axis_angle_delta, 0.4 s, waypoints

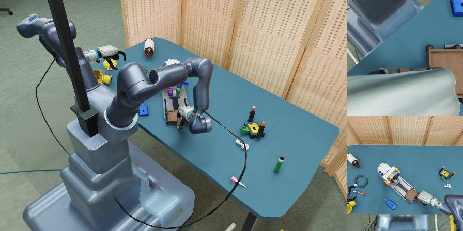R 285 -136 48, -38 32 -87, 66 75 -1, 17, tips -9 94 115, -27 110 146, -30 77 98, -43 78 81, -58 81 72. L 338 375 126, 37 -44 -82, 93 13 35, 63, tips -1 82 130, 14 131 150, 17 78 90, 32 83 76, 51 85 69. Camera -399 -758 994, 52 50 -69, 70 -71 1

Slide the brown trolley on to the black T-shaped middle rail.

right position: 0.7 0.7 -0.1; rotation: -0.05 -0.80 0.60 0.8; gripper: 0.0; thumb: 0.0 0.0 0.0; index: 0.0 0.0 0.0; ring: 0.0 0.0 0.0
left position: 0.0 0.1 0.1; rotation: -0.43 -0.30 0.85 0.2; gripper: 6.0; index: 0.0 0.0 0.0
